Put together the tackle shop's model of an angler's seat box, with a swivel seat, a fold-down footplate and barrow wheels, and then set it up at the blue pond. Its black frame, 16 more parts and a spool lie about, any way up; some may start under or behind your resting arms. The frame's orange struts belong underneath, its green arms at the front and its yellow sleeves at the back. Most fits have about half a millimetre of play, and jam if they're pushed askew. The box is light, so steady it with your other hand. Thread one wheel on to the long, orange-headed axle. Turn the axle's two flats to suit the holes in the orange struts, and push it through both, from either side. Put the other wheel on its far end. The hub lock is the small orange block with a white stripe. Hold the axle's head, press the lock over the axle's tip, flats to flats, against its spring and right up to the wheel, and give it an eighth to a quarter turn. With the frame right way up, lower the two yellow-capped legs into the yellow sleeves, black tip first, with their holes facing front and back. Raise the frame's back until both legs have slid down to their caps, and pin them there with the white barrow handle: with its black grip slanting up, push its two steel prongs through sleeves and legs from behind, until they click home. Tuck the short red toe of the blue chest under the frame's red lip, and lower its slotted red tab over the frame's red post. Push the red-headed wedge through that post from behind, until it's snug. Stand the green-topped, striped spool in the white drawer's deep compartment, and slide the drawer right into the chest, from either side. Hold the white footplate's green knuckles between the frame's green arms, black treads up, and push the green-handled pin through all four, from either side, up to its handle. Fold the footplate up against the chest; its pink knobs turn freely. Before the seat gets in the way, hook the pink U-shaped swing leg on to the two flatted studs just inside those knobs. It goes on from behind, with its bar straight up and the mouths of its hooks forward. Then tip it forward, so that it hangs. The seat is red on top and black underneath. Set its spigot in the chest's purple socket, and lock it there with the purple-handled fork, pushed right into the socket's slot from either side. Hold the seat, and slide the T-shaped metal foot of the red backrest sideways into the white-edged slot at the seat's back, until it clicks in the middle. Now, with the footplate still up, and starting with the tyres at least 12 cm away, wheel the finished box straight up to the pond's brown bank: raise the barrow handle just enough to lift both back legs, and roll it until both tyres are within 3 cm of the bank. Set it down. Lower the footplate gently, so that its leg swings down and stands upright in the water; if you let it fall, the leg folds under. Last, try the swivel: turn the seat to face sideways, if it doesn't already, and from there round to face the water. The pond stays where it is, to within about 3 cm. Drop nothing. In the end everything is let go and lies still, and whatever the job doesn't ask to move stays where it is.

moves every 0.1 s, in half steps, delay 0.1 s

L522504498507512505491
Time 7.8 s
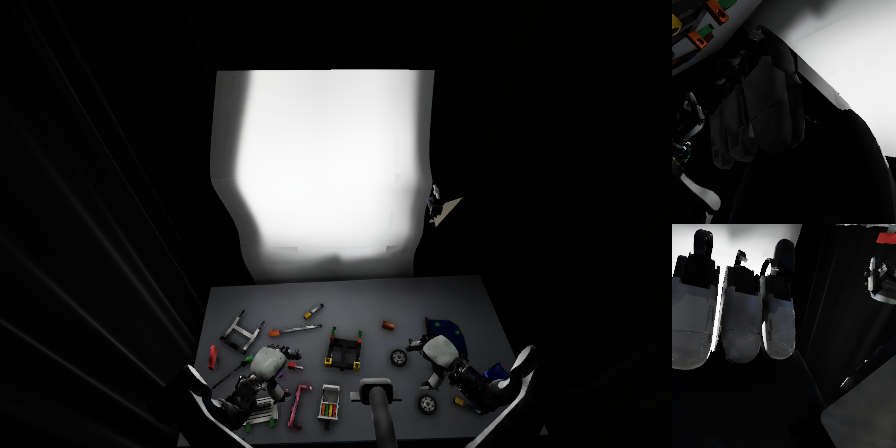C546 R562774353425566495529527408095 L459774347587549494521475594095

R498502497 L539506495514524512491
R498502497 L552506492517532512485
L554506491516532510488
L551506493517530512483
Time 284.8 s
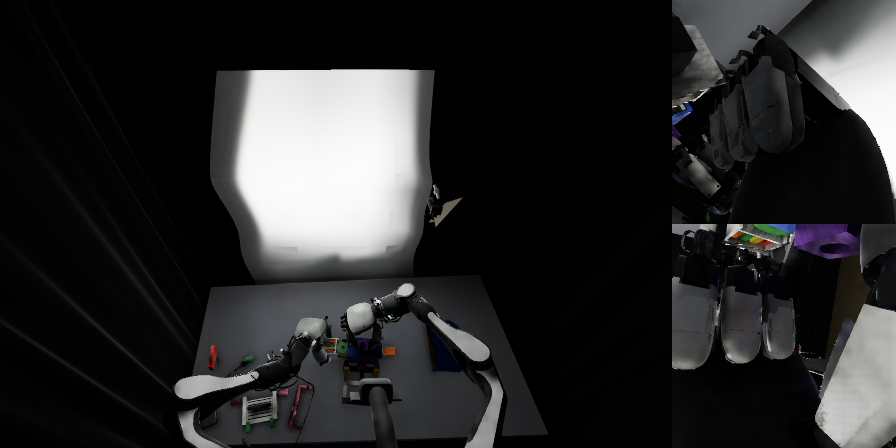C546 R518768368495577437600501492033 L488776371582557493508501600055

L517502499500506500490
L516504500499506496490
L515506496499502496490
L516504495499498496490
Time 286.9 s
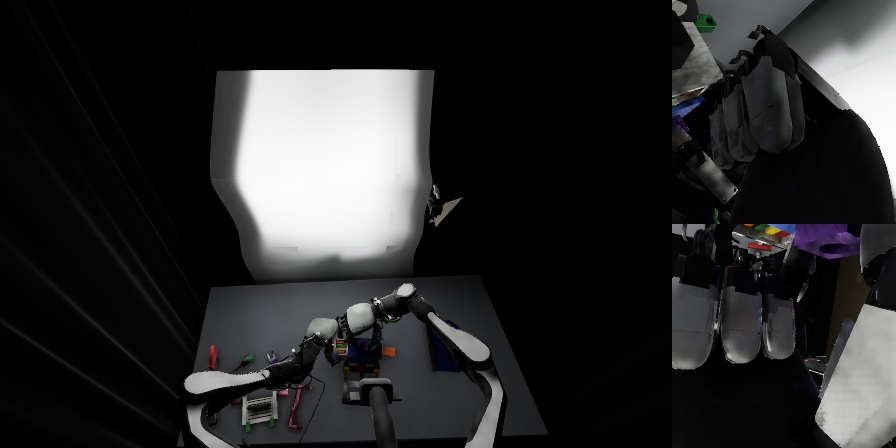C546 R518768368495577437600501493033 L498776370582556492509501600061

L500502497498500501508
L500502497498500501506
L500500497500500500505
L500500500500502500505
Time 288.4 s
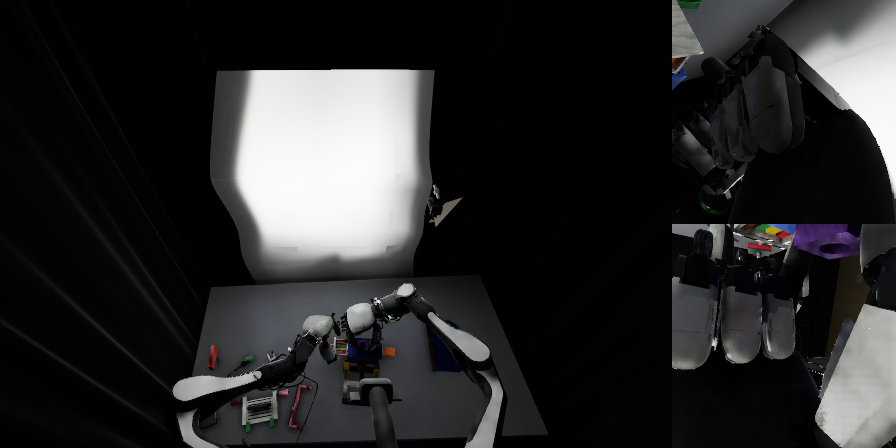C546 R518768368495577437600501493033 L495770370586551493508500600066

L455526505501502494500
L471520505
L487522503500504503479
L501522502497502500479
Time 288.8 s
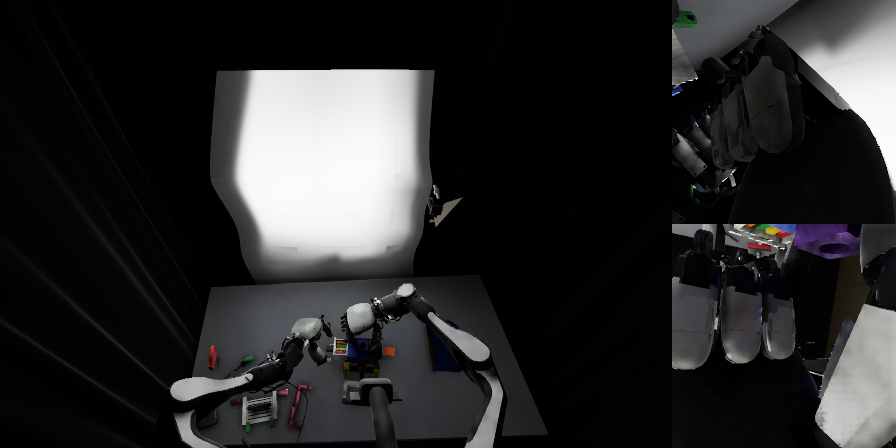C546 R518768368495577437600501493033 L488773370589544493508499600065

L501520502499500498487
L506520498499502498495
L504512499
L506510501500500500483
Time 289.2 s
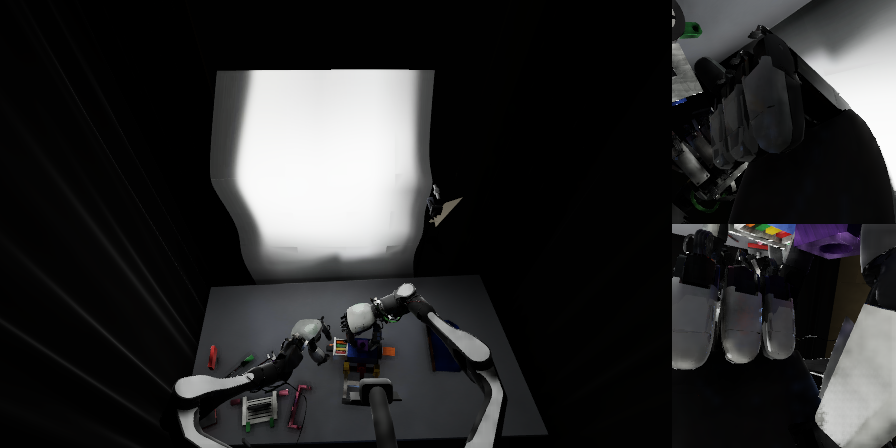C546 R518768368495577437600501493033 L488776371590543492508500600050

L508510501500500500482
L512514499500500500487
L510512497
L506508498
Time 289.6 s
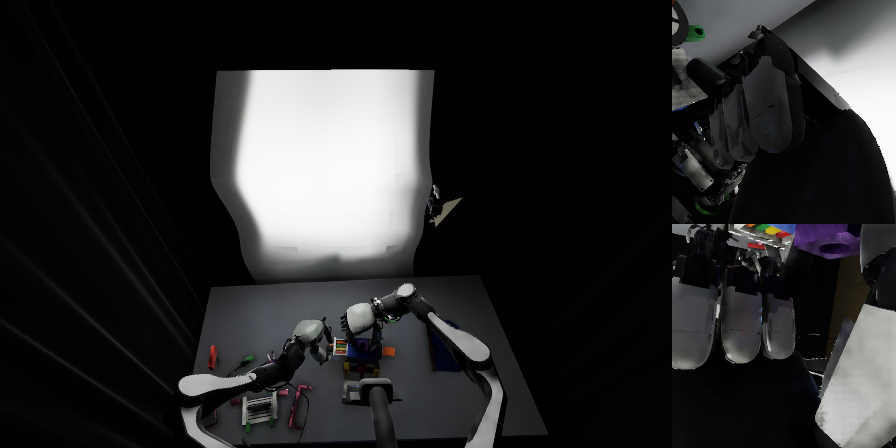C546 R518768368495577437600501493033 L489778371590543492508500600034

hold
hold
hold
L498500501500500500468
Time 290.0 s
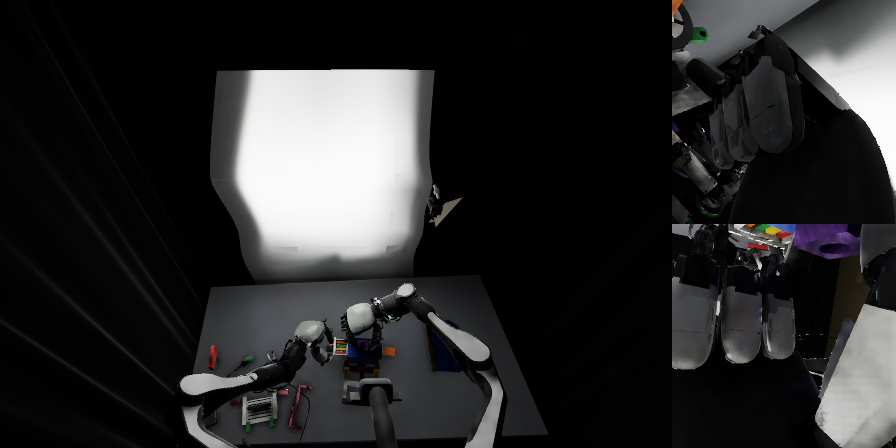C546 R518768368495577437600501493033 L490778370590543492508500600034

L500500500500500500468
L500500500500500500482
L500500500500500500489
L500500500500500500489
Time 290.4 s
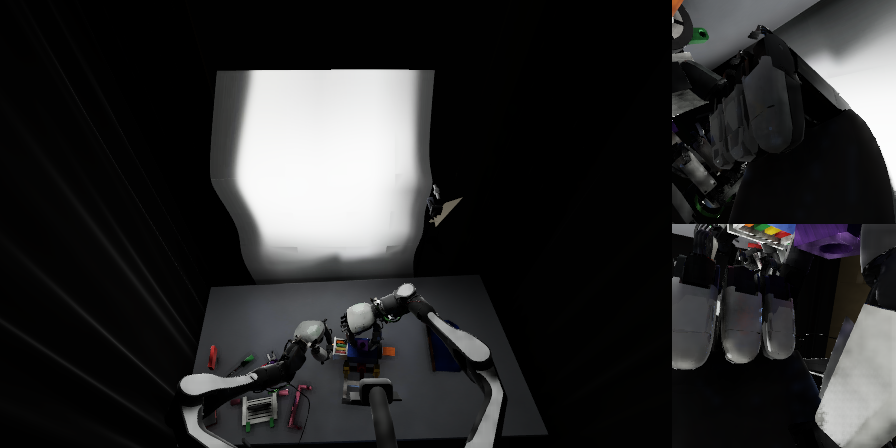C546 R518768368495577437600501493033 L490778370590543493508500600015

L500500500500500500489
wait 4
L514500499
L529498498
L539498495
L545500492
L540500489498502494490
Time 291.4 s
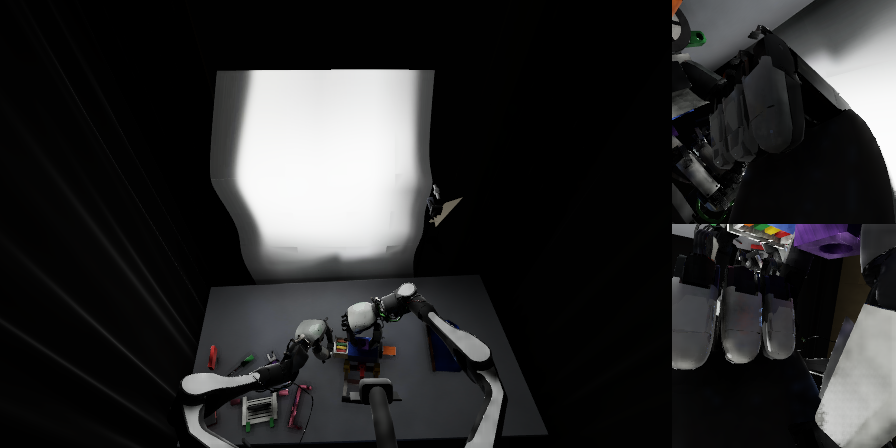C546 R519768369494578437600500491033 L491779372588546495506499600015

R496502495 L543498487497504492490
R493500495 L546498484495506494490
R493500495 L550498483495506494490
R493500495 L554498481495506491490
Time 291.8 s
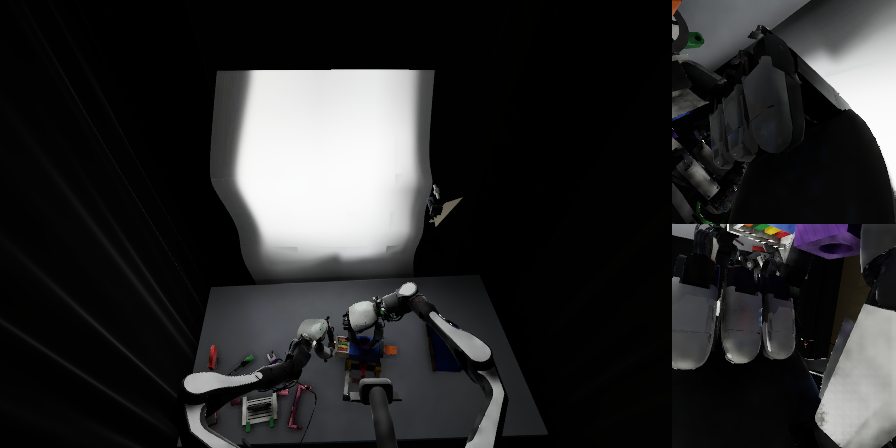C546 R520768370494578438600500490033 L491779373588547497505498600015

R492500493 L555498479495506491490
R492500493 L557498478495508491490
R492500493 L560498476494508489490
R491500492 L561498474494508489490
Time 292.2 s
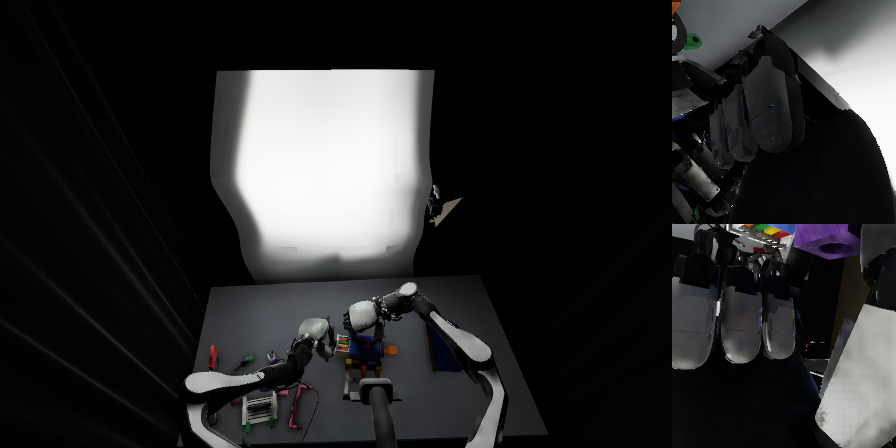C546 R520768370494578438599500490033 L492779374588548499503497600015

R491500492 L561498474494510489490
R490500490 L560498473494510489490
R490500490 L559498471493512488490
R490500490 L558498470491512489490
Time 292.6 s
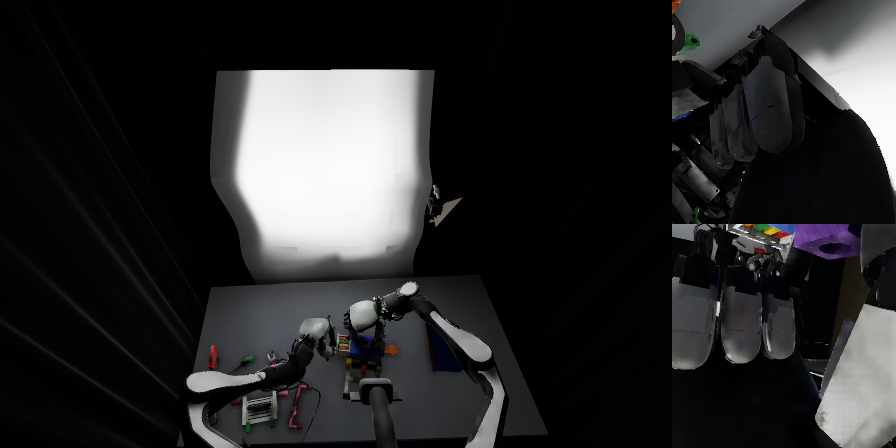C546 R520768371494578438599499490033 L493779374587549500502497600015

R490500490 L558498470491512489490
R490500490 L558498470493512488490
R490500490 L558498470493512488490
R490500490 L558498470493512488490
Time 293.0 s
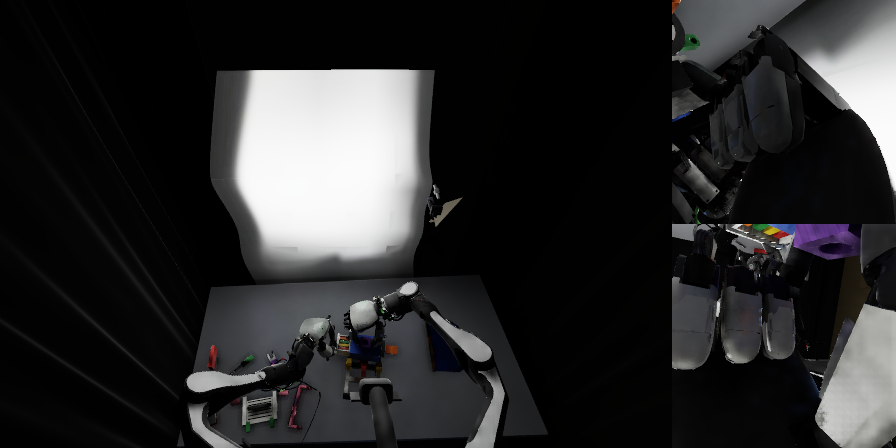C546 R521768371494578438599499490033 L493779374587549500502497600015

R488500491 L558498470493512488490
R490500490 L558498470491512489490
R490500490 L558498470493512491490
R488500491 L558498470493510488490
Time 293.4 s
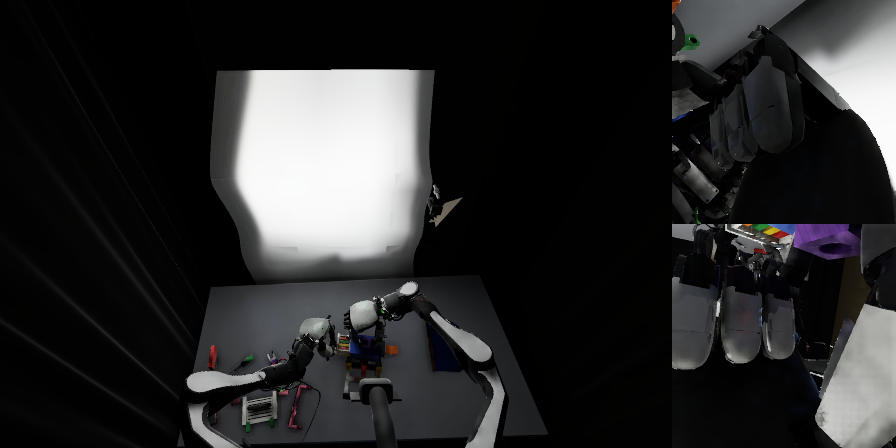C546 R521768371494578438599499490033 L493779374587549500502497600015

R488500491 L558498470493512488490
R488500491 L500500500500500500490
R488500491
R489500489 L509500495
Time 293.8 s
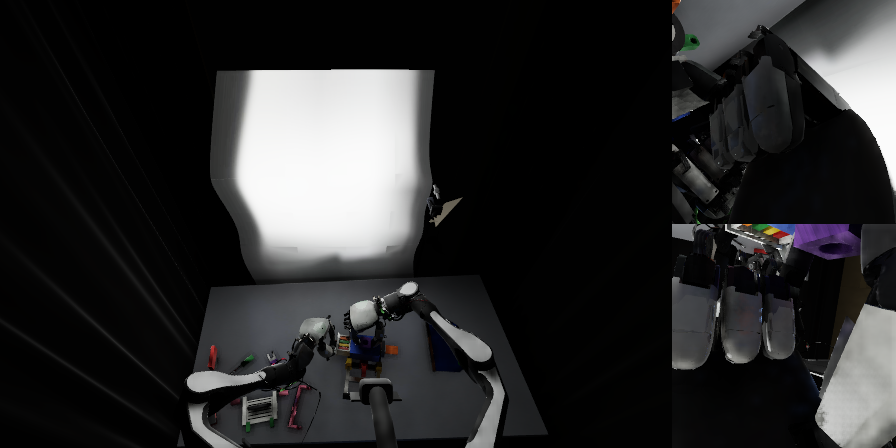C546 R520768370494578438599499490033 L493779374587549500502497600015

R490500490 L511500494
R491500492 L511500494
R491500492 L512500496
R491500492 L512500496
R491500492 L510500497499502498514
R491500492 L509500495499502498513
R491500492 L509500495499502498509
R492500493 L509500495499502498505
R492500493 L509500495499502498505
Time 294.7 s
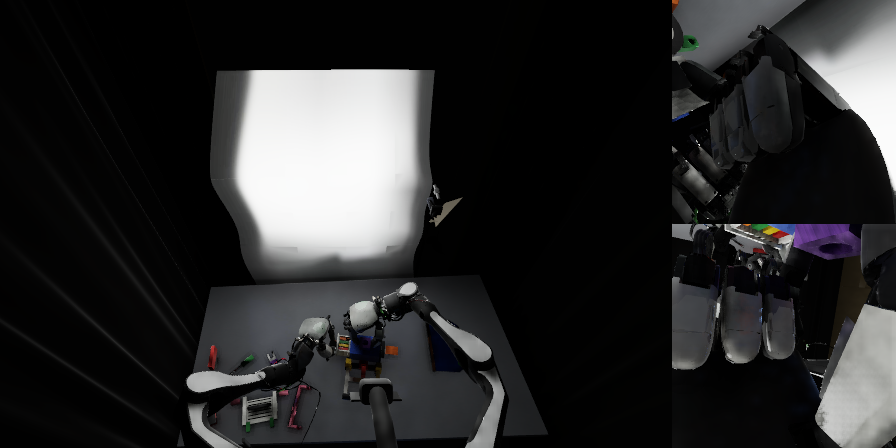C546 R520768370494578438600499490033 L492779374587549500502497600017

R491500495 L508500497499502498505
R491500495 L501500494498504497509
R491500495 L493500495498506497508
R495500497 L482500499501504502507
R505500503 L468498508501502502510
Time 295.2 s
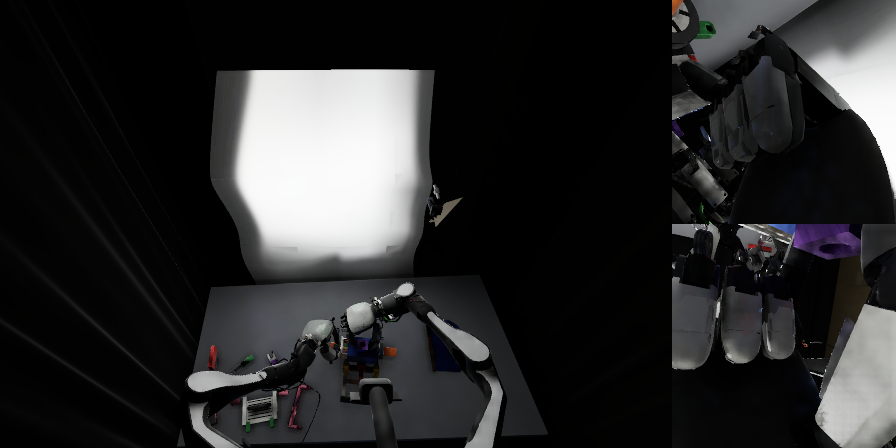C546 R518768368495578437600501493033 L497779371589545494507500600020

R508500507 L465498507501502502509
R509500508 L461498508501504502512
R509500508 L459498507501504502511
R509500508 L460500511504500505509
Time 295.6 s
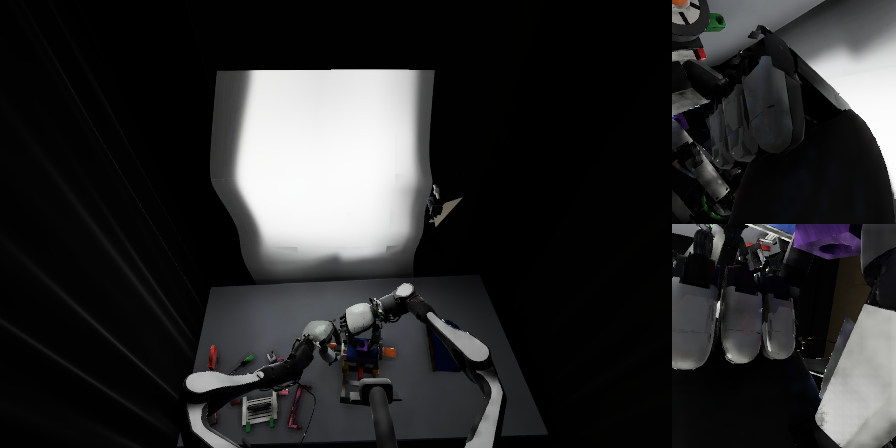C546 R517768368495578437600501493033 L497778370591540488513502599026

R508500507 L464500516505496506507
R508500507 L471500515505494506506
R507500505 L473498514504494505505
R505500503 L474498513504494505505
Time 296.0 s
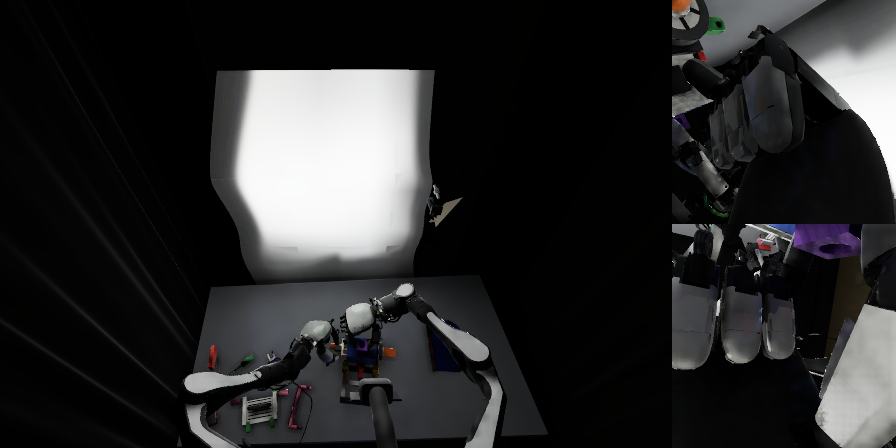C546 R517768368495578437600501493033 L495778370590541487514501599029

R504500502 L474498513504496505505
L480498511
L487500506
L492500503
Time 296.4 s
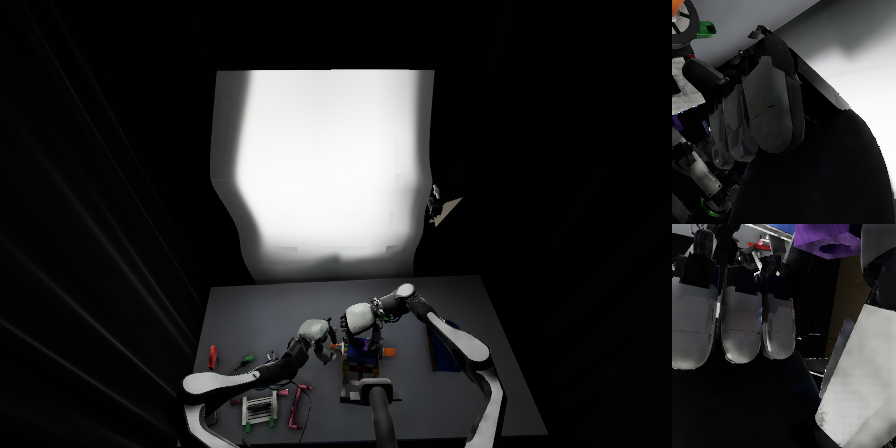C546 R518768368495578437600501493033 L493778371590543489512500599029

hold
hold
hold
L500500500500500500482
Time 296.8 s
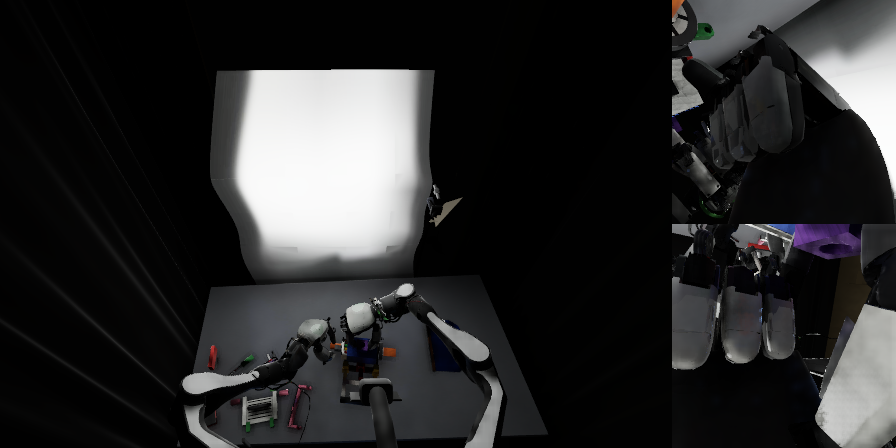C546 R518768368495578437600501493033 L492778371590543489512500599029

L500500500500500500482
L500500500500500500488
hold
hold
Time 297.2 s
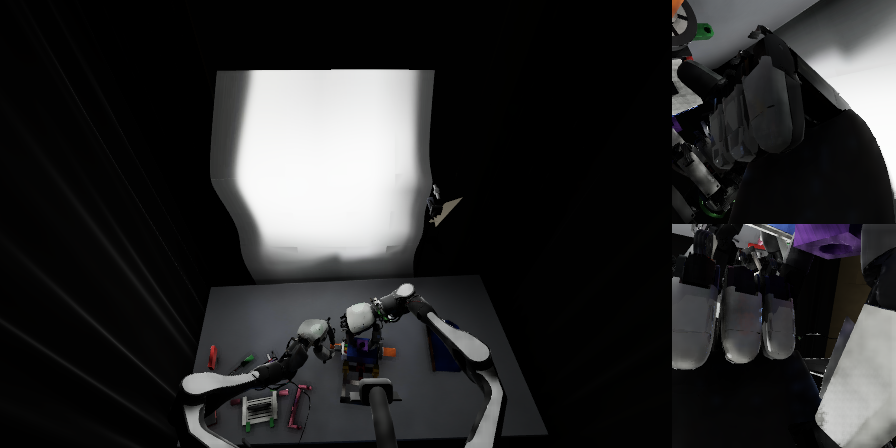C546 R518768368495578437600501493033 L492778371590543489512500599017

hold
hold
L506498501500500500485
L510498500500500500485
L516498498500500500492
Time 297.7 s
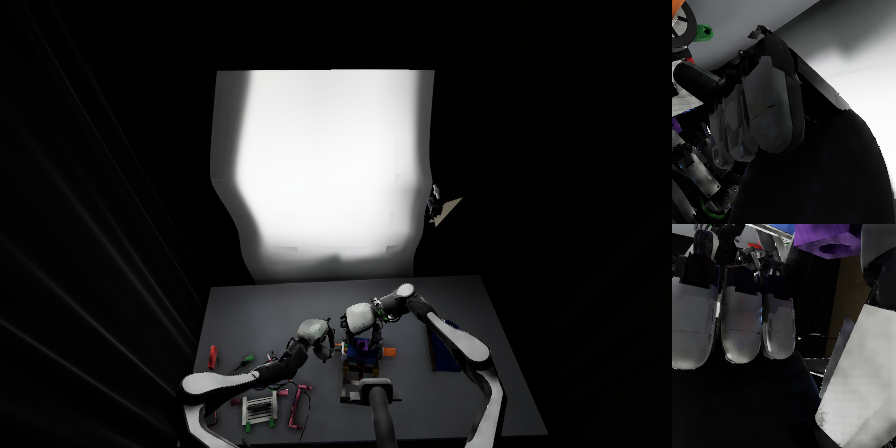C546 R518768368495578437600501493033 L492778371589544489512500599010

L519498498
L520498497
L523500494
L522498495
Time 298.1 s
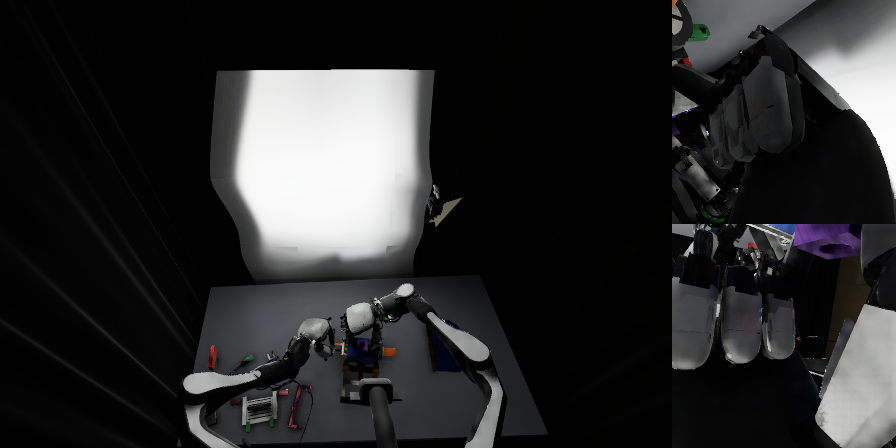C546 R518768368495578437600501493033 L493778372589545491511499599000

L525498493
L525498493
L525498493
L512500493
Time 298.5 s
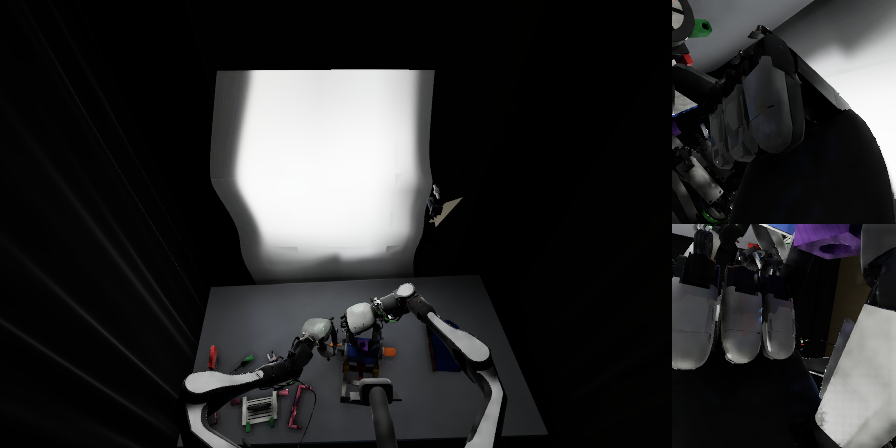C546 R518768368495578437600501493033 L495778372589545491510499599000

L502500496
L493500498
L489502499
L490502497
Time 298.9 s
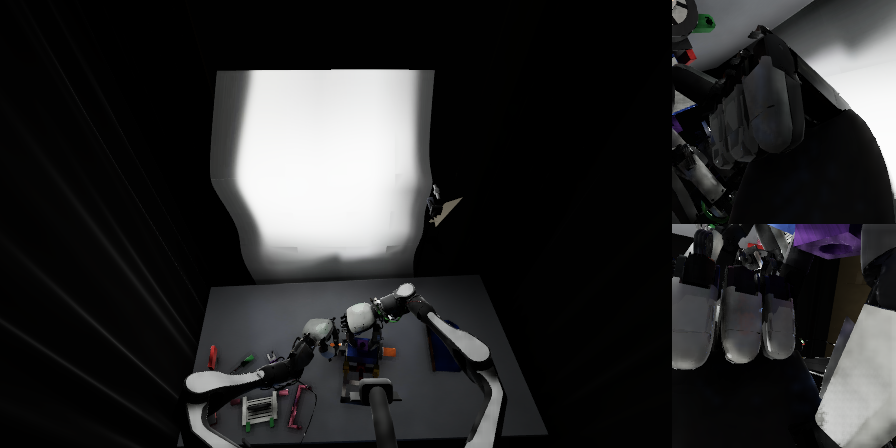C546 R518768368495578437600501493033 L496778371589543490511499599000

L493502498
hold
hold
hold
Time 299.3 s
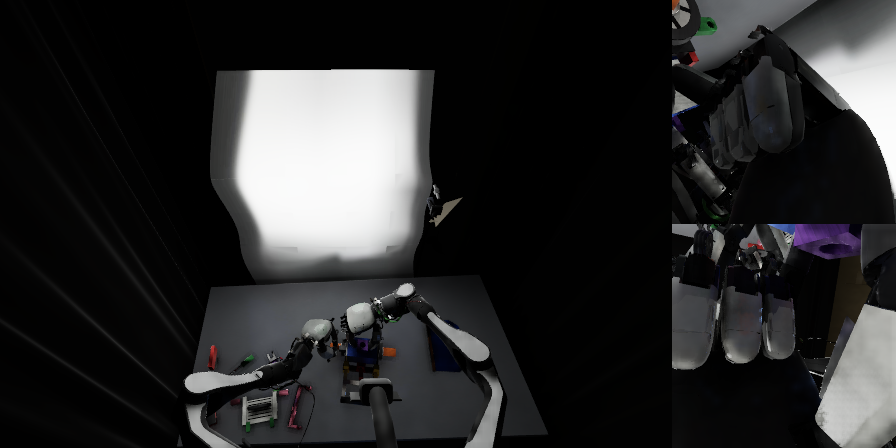C546 R518768368495578437600501493033 L495778371589544489512500599000

hold
R500500500500498500520
R500500500500498500520
R499500498500500500517
R499500498500500500510
R500500500500500500507
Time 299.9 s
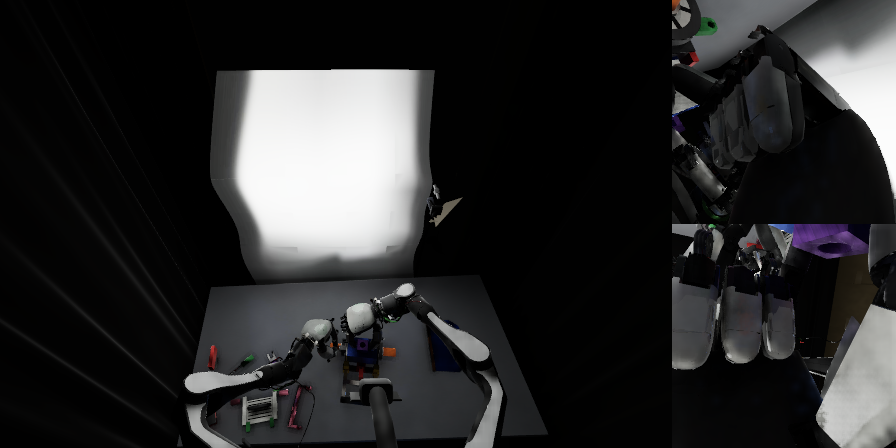C546 R518768368495578437600501493040 L495778371589544489512500599000

R500500500500500500506
R500500500500500500505
R500500500500500500505
R500500500500500500505
R500500500500500500505
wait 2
R509472511502504506500 L468480502498494507500
R520444522506506511500 L438462503497488512500
R521446524509514518500 L421468506496480514514
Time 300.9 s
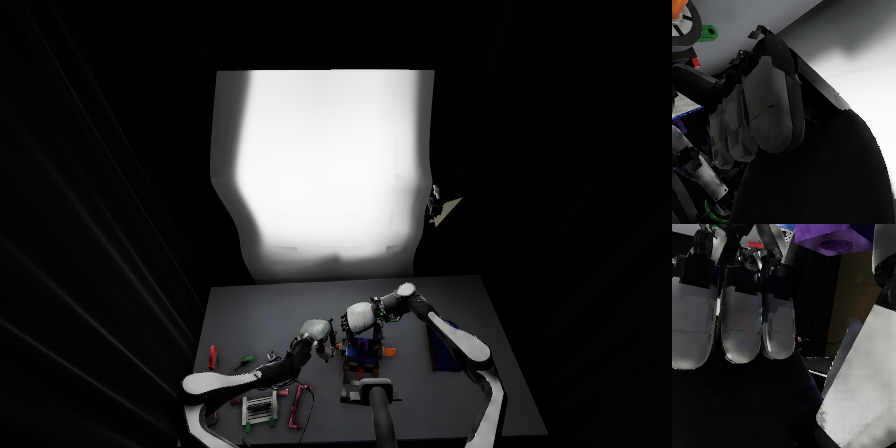C546 R519766369493578438600502492043 L492777371587548490511501599000

R518464516511520524500 L418488503495476517509
R515486506508516517500 L441502496494480512506
R517492499506518513500 L447506494491482512511
R511486504508522517500 L438510493492482516512
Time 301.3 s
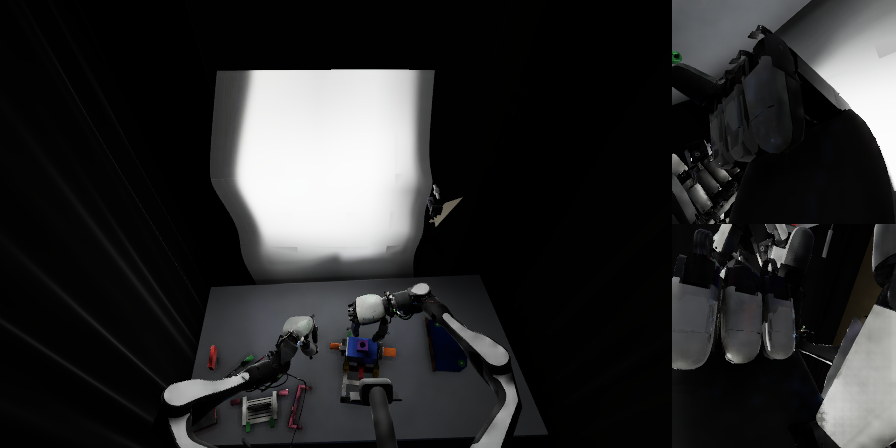C546 R520759372478580444597516484043 L478774372583556500498503600002

R509486498506518513500 L449508494494482512510
R513486500506520511500 L438506498495480517515
R508482501507524515500 L432510495494480518513
R507484499504520512500 L448506495494482512511
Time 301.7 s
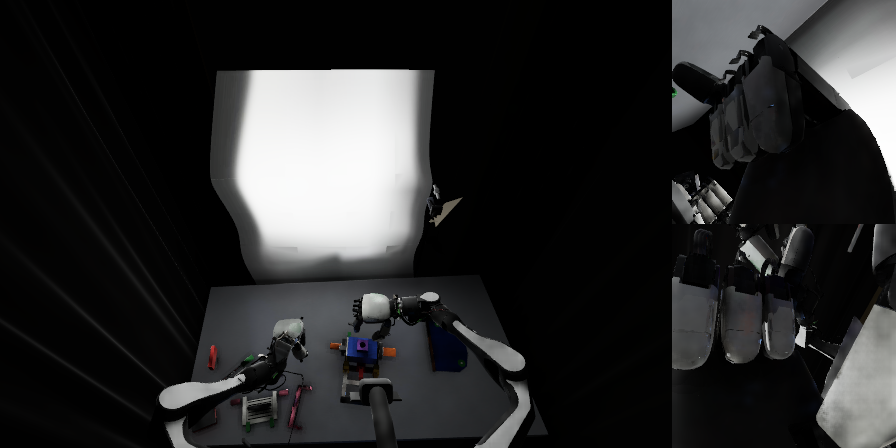C546 R520755374460579454591530471043 L466777371574567506486507599011

R510486497502522509495 L443508496494482515516
R506482501503526510495 L436510497494480518514
R503482498501522512500 L445508498496482514511
R504482499500522510494 L441510496495482517508
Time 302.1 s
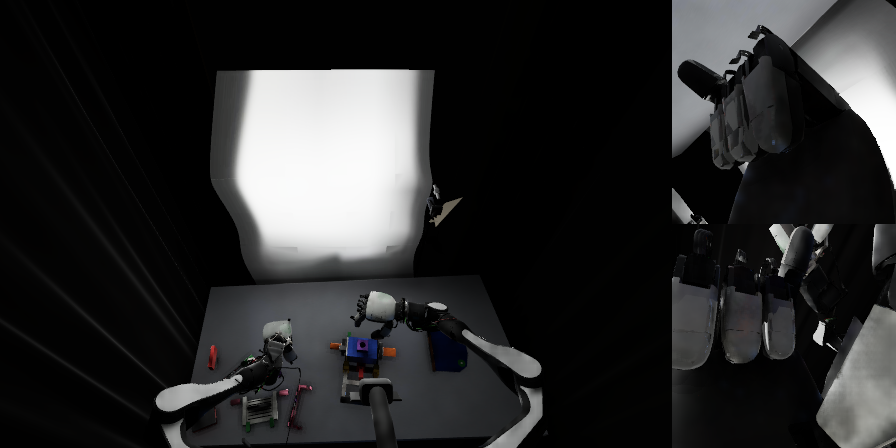C546 R520751375446576464582539458043 L455779370566575511473509596021

R501478502500528510495 L431512496493480521506
R500482500499522508500 L446510497494482515505
R497484502496522508494 L448510498496482514505
R493484513499526508494 L438512496494482518505
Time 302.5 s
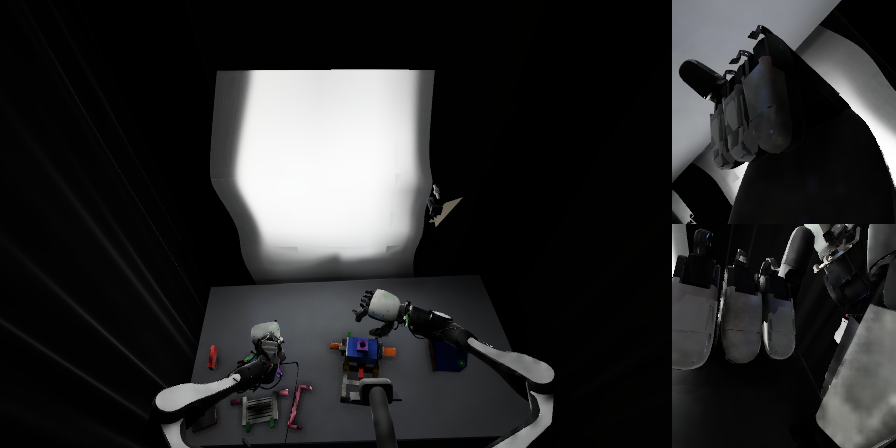C546 R520747376435572475571545446038 L443781369555582516461508592023

R493486508496522508500 L443510496495484517505
R487490510493520508500 L445510498495482517505
R482490519493526508500 L439514497495482519505
R484492515493520508500 L448512495494484515505
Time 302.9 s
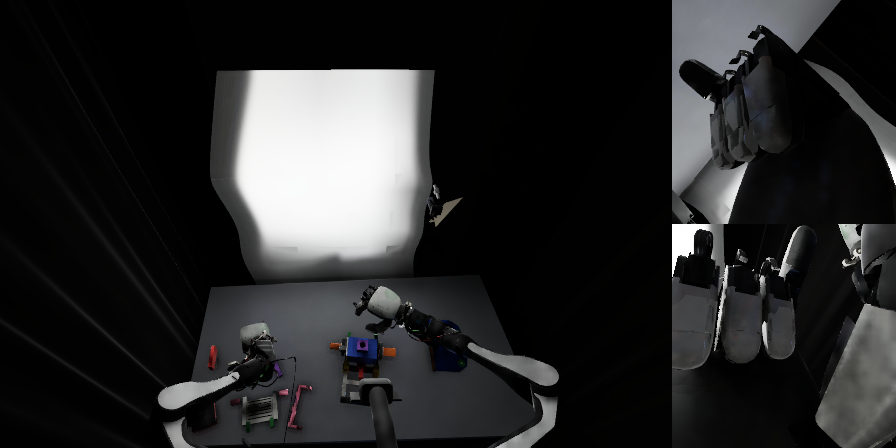C546 R519745380428568486558548434034 L431782369542589519450506586024

R477492513492518509500 L443512496495482517500
R474494525492524509500 L436512497495480519500
R474496518492518509500 L446512497495484517500
R471498521490518510500 L460530501496488511500
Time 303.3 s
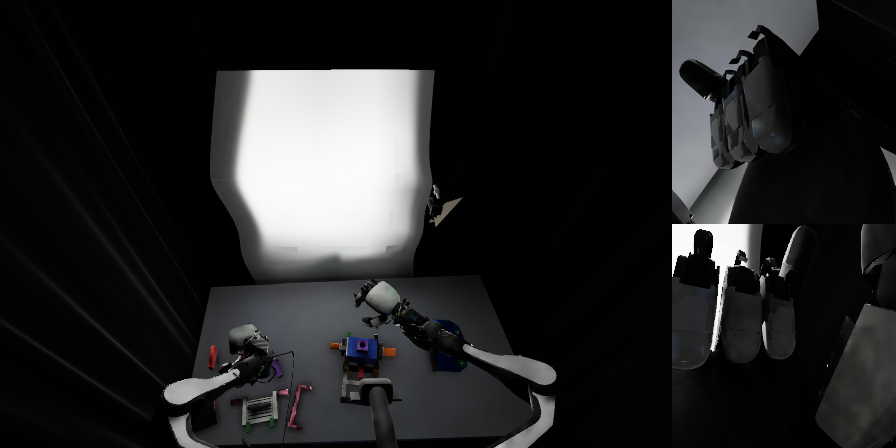C546 R517743386423563496543547423034 L418784368529594520439502579024

R472500535491526512500 L467548503496490511500
R467502539488532514500 L483540501495494507500
R462506535486532514500 L500520500
R458510531484530512500 L506504501
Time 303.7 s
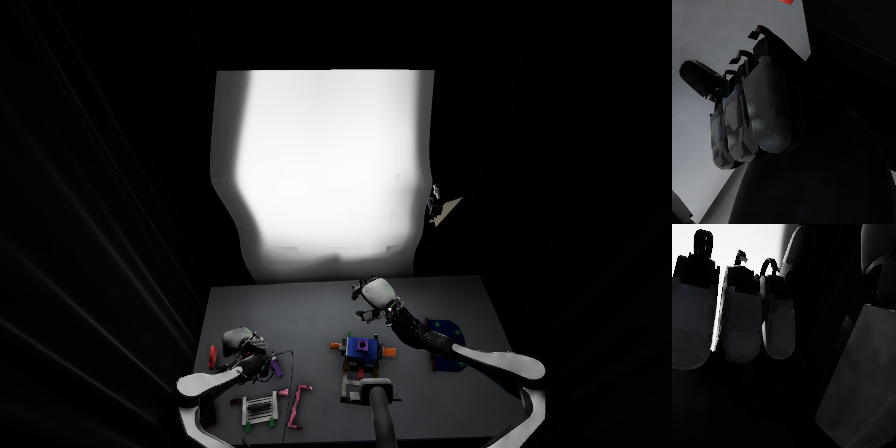C546 R513744393419558508523544413034 L412790368522596519434500575024

R458514528485530510500
R466520524484532505500
R469524519481532502500
R472526512479528499500
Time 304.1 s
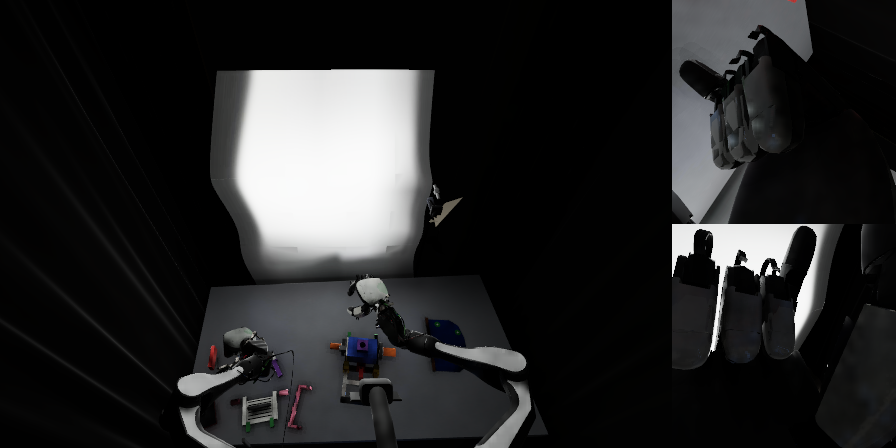C546 R509748399421558521500534406034 L413791368522596519434500575024

R475528510479528496500
R479526506477526493500
R482526504477524493500
R482512504488514497500
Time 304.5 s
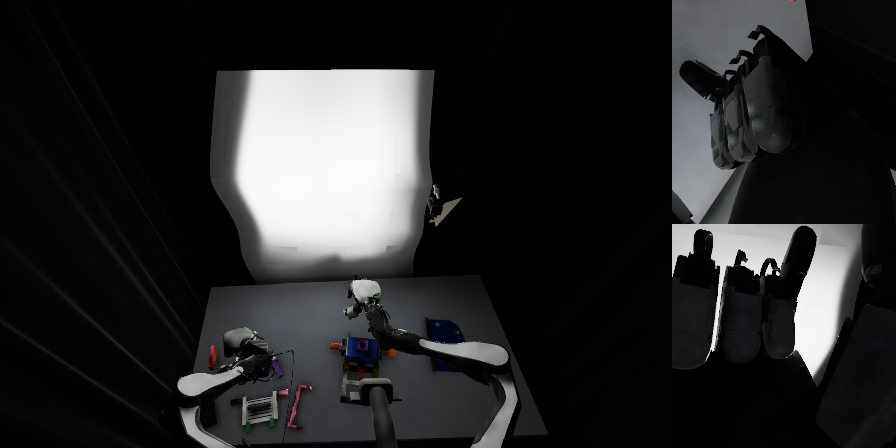C546 R507754400429565526483519403034 L413791368522596519434500576024

R487510506488514494500
R492514503484514492500
R491512505485514494500
R491506505492508496500
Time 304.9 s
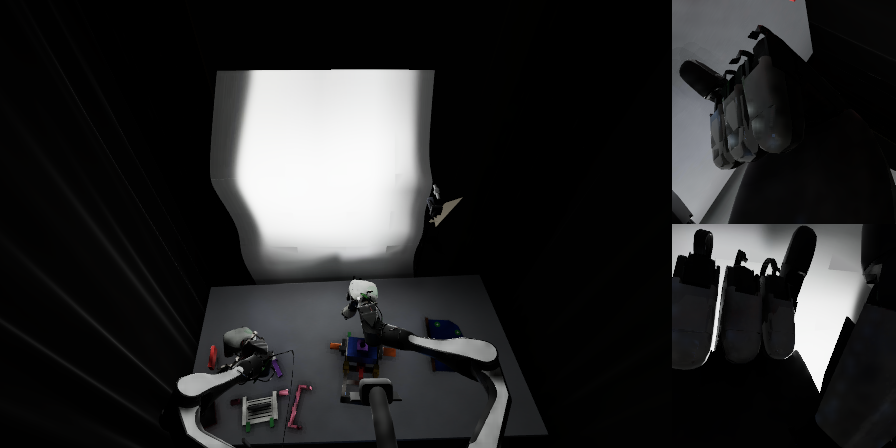C546 R506758401435571525474510404034 L413791368522596519434500576024

R491506505491510495500
R494510502487512493500
R492512503484514492500
R491508505486510496500
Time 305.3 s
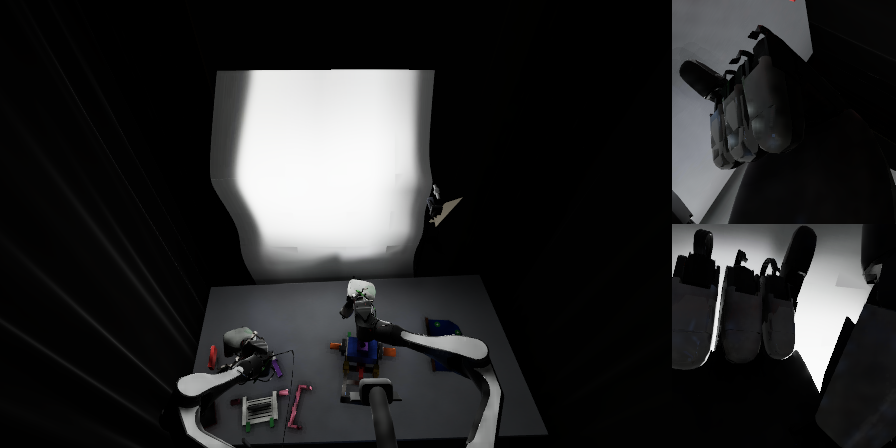C546 R506760401440576524467503406034 L413791368522596519435500576024

R491502505494504499500
R495498504
hold
hold
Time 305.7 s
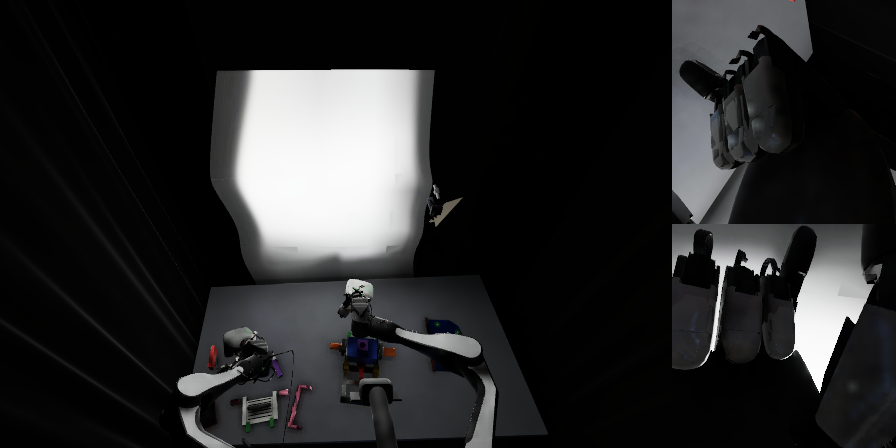C546 R504761402441578522464500407034 L413791368522596519435500576024

L501512502
L505522503
L505526503
L506524501
L504520502
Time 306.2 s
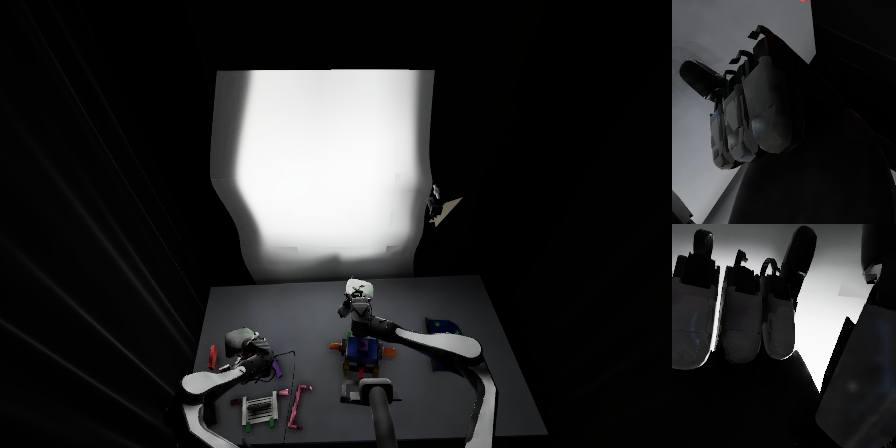C546 R505761402441578522464500407034 L413793369522596519434500575024

L504518502
L504518502
L503518500
L503514500
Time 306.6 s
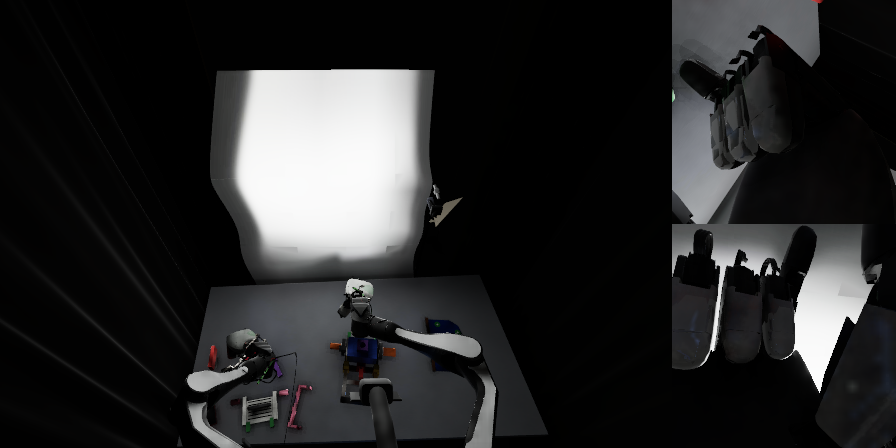C546 R504761402441578522464500407034 L414796369522596519434500575024

L501508502
hold
hold
hold
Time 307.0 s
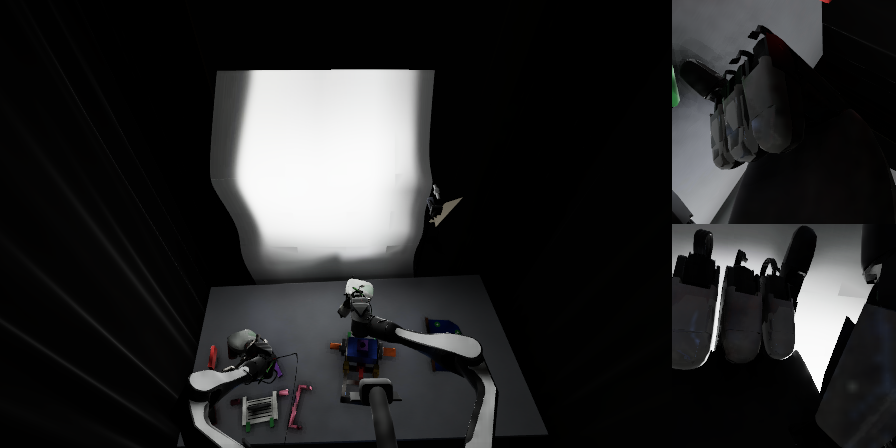C546 R504761402441578522464500407034 L414798369522596519434500575024

hold
L499504498500498500496
L499506498
L502504499500500500475
L500504500500500500476
L502502499500500500486
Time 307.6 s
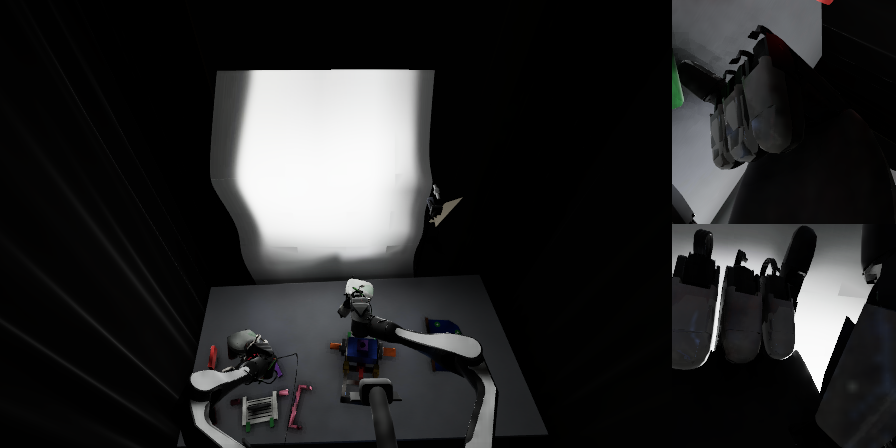C546 R504761402441578522464500407034 L414798369522596520434500575015

L502502499500500500489
L502502499500500500489
L502502499500500500489
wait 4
L507466502500508500490
L515434506500516500490
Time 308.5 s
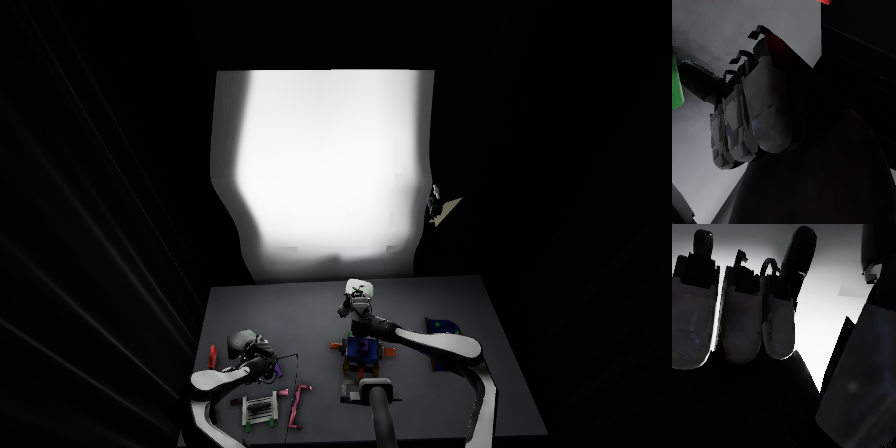C546 R504761402441578522464500407034 L414798369522596519435500576015

L539442517502528499490
L548466526504534499490
L559488523503536500490
L569498522500538500490
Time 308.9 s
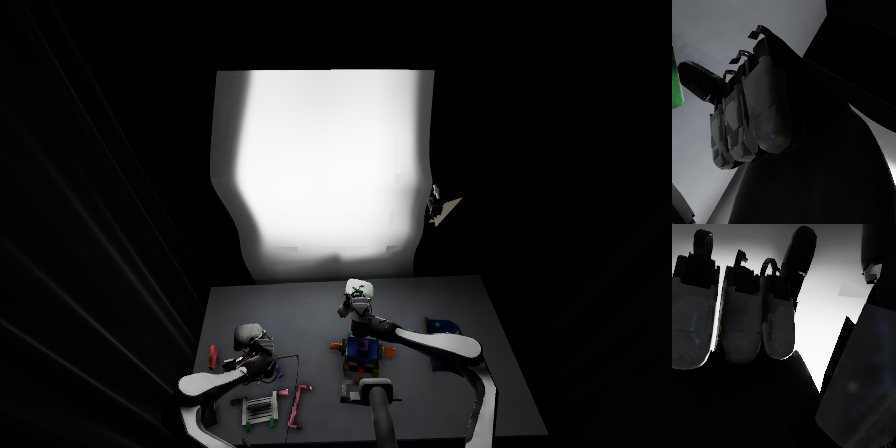C546 R504761402441578522464500407034 L421790372525596515450499586015

L568498525500538500490
L568496525502538499490
L565496525503538500490
L564496526503540500490
